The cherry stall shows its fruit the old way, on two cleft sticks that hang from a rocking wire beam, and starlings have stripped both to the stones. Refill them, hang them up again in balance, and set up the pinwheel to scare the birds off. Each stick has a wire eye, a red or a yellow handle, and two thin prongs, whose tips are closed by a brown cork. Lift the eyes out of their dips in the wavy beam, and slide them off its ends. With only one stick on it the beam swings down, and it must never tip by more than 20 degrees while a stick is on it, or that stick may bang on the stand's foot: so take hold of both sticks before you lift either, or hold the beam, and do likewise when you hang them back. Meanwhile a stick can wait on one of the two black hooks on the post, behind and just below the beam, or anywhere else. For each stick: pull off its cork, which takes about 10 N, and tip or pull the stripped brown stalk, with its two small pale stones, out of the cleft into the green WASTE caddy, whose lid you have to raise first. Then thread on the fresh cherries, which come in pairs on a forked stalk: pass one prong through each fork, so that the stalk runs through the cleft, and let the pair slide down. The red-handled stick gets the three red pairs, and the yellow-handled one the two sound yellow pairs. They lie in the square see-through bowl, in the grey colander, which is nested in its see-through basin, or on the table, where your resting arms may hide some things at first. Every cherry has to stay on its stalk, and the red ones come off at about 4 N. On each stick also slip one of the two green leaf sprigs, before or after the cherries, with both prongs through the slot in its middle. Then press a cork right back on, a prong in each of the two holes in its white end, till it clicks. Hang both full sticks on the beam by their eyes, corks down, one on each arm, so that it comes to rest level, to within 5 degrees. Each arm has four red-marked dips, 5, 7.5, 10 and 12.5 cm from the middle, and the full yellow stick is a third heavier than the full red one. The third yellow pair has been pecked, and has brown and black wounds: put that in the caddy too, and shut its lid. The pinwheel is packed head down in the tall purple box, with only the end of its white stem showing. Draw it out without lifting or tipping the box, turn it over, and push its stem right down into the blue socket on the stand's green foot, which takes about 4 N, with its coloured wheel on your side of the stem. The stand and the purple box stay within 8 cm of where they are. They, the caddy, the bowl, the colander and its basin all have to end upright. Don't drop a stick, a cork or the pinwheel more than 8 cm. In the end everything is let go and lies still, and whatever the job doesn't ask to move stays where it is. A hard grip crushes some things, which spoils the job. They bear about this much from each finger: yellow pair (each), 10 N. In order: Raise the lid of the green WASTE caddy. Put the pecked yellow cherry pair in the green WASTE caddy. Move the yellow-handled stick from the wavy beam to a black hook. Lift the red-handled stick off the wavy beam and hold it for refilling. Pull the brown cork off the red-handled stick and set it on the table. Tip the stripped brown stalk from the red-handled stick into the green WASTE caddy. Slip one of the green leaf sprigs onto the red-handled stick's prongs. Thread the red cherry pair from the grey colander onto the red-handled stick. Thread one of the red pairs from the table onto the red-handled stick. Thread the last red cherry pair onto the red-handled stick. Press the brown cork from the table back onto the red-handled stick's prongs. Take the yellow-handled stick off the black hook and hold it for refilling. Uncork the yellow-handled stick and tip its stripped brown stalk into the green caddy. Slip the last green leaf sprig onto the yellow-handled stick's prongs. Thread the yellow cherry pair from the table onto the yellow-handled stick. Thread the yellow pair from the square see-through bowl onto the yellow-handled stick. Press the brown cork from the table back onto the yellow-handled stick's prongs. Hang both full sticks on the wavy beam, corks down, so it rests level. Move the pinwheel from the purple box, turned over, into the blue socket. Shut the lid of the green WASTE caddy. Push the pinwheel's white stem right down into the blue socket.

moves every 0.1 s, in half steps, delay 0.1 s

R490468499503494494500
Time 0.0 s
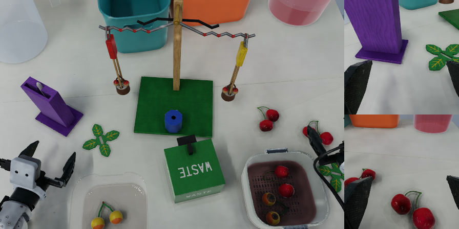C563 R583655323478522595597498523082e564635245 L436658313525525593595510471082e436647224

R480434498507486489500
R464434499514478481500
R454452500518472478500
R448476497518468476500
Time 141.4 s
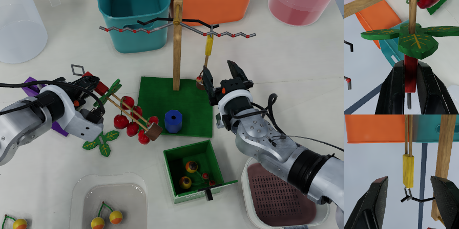C563 R525625345479520596402500478047e562603268 L465627333539551576435574483011e422610260

R494484501 L498494518526498541490
R494486501 L498492520526498541490
R494488499 L500492518526498541490
R496492500 L498492518526498541490
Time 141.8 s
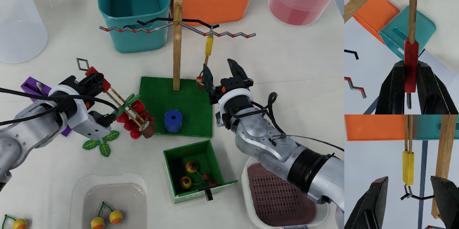C563 R525624346478518596402500478047e562603268 L465627336528548583419559494011e423609261

R496494500 L498492518526498541490
L498490518526498541490
L500492518526498541490
L500490518528498541490
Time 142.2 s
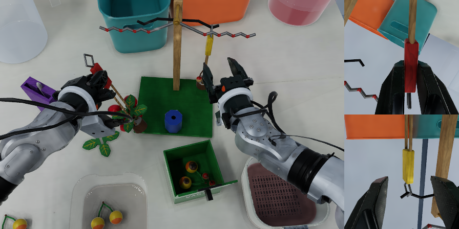C563 R525624346479518596402500478047e562603268 L466627338519541589408538502011e425609263

L500490518528498541490
L498488520528498541490
L501488528528498541490
L503488536530498541490
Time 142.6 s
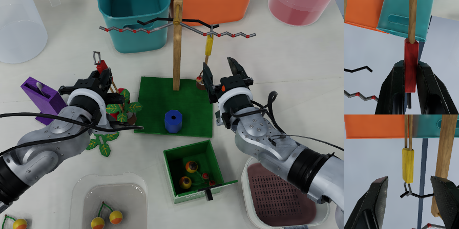C563 R524623346479517596402500478047e562603268 L468627341513532594401515508011e429610266

L503490558523496530490
L503492577516496522490
L502492585511496513490
L491496557507494511490
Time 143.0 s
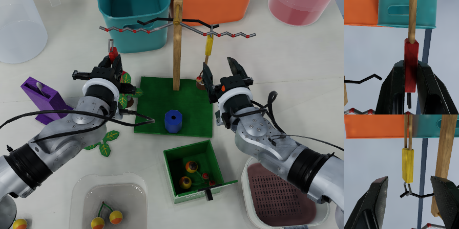C563 R524623346478517596402500478047e562603268 L472627352511524597401501511011e436610271

L492494547505492507490
L502490542504494504490
L514488541
L501488536504496502490
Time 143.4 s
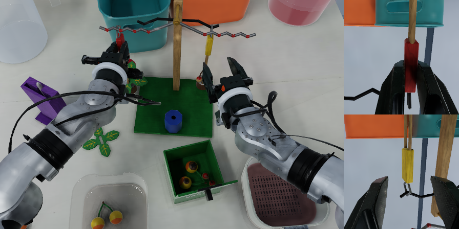C563 R524623346478517596402500478047e562603268 L474627359510523597401499510011e444610275

L493492528504496502490
L499488516504496504490
L503484508504496504490
L508482505504498504490
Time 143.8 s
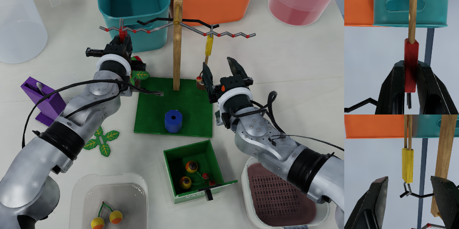C563 R524623346478517596402500478047e562603268 L475626362509523597400499509011e449609277

L508486503
L508486503
L510484501
L506486503
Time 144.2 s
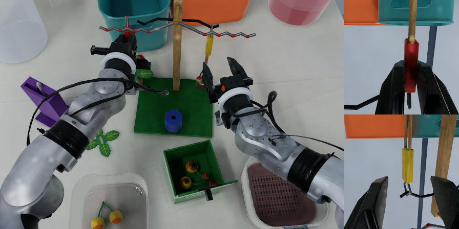C563 R524623346478517596402500478047e562603268 L478626362509523597400498510011e451609277

L498488504
L498490504
L496488504
L496488504
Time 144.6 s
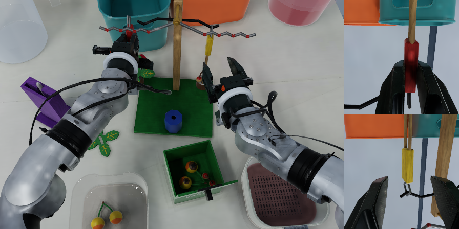C563 R524623346478517596402500478047e562603268 L478625362508523597400498509011e451608277

L496488504
L496492502
L498496500
hold
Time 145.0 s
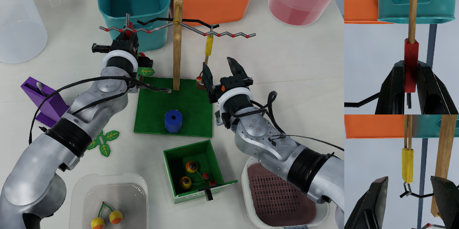C563 R524623346478517596402500478047e562603268 L478624362508522597400498508011e451608277

hold
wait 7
L500500498
L500498498
L508500497
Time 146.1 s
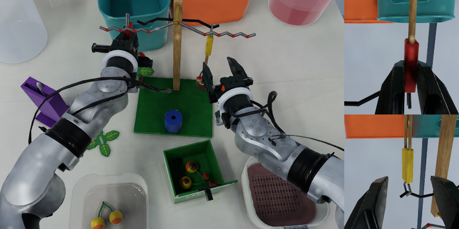C563 R524623346478517596402500478047e562603268 L478624362508522597400497508011e452608277

L518502498
L524502498
L526502498
L522504498
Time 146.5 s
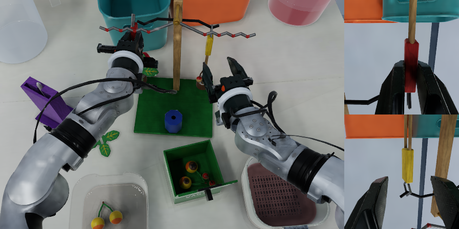C563 R524623346478517596402500478047e562603268 L481624362508522597400497509011e453608277

L520506498
L520508498
L516510499
L512510499500498498490
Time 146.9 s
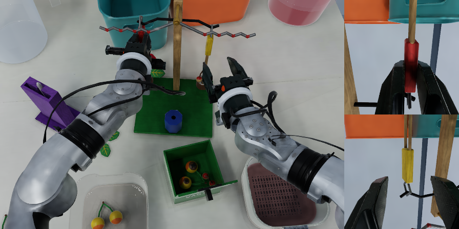C563 R524623346478517596402500478047e562603268 L485625362508522597400498509011e456608277

L508512499501498494490
L506516499499500492490
L506520499499500490490
L504516500499500492490
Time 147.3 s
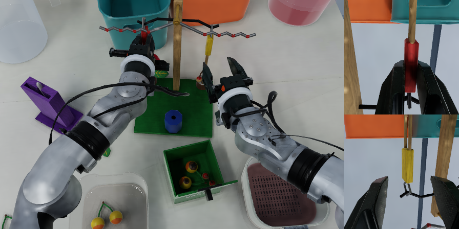C563 R524623346478517596402500478047e562603268 L485626362507521598400500507011e457610277

L504510498
L500506500
L500508498
L500508500
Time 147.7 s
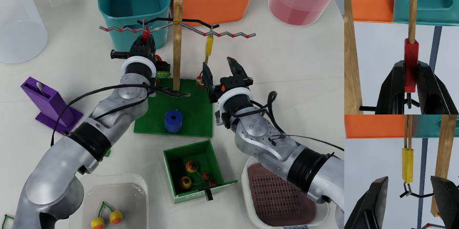C563 R524623346478517596402500478047e562603268 L486627362508520598400502508011e457610277

L500508498
L500506498
L500504498
hold
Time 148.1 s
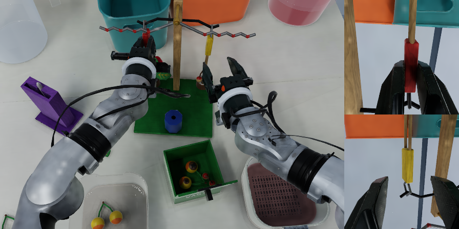C563 R524623346478517596402500478047e561603269 L486627361508521597400503508011e457611277

hold
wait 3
R494500520500516500500 L500500500498500500529
R486500539500532500500 L500500500498500500529
R489502553500538500500 L500500500498500502522
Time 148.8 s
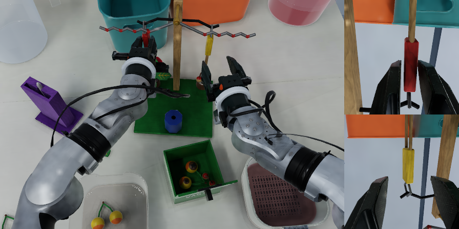C563 R521623348484517597401501483047e558604271 L486628361508521597400503508035e457611277

R507502555500538498500 L502498500500500502505
R515500552500532498500 L499498472
R514498545500528500500 L497500447
R513496537500522500500 L504500434
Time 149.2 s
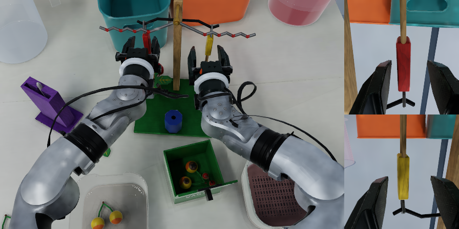C563 R520624356502517599400501502047e549606278 L483627358505521598400502505039e453611277

R512496523500514500500 L518500451
R511496511500508500460 L512498461
R508498503500504500460 L505502464
R502498502500502500468 L501502466
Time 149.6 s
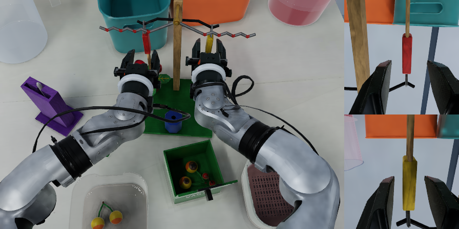C563 R522624359508517598400501508014e546607280 L484627350507521597400501507039e446612275

R502498502500500500487 L505500470
R500498502500500500490 L504498476
R498498500500500500490 L502500478
R500500500500500498490 L502500480
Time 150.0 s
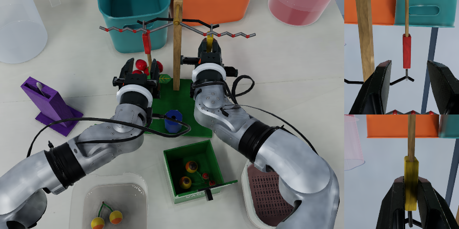C563 R522623359509517598400501509011e546607280 L485627346508522597400501508039e443613274

L500498482
L500498482
L499498488
L501498494
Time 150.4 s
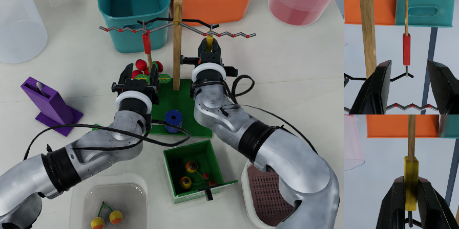C563 R522623359509517598400501509011e546607280 L485627343508522597400501508039e441613274

hold
hold
hold
hold
